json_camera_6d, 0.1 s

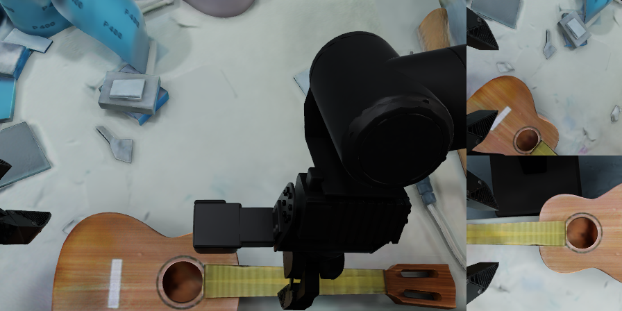R 68 138 630, -10 42 90, 0 -91 42, 69. L -243 48 562, 27 15 95, 69 66 -30, 79. Camera 781, 0 -42 -91
{"right": {"position": [0.068, 0.138, 0.630], "rotation": [-0.995, -0.041, -0.087, 0.001, -0.908, 0.418], "gripper": 0.069}, "left": {"position": [-0.243, 0.048, 0.562], "rotation": [0.672, -0.737, -0.074, 0.689, 0.659, -0.303], "gripper": 0.079}}

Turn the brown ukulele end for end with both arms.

{"done": true}
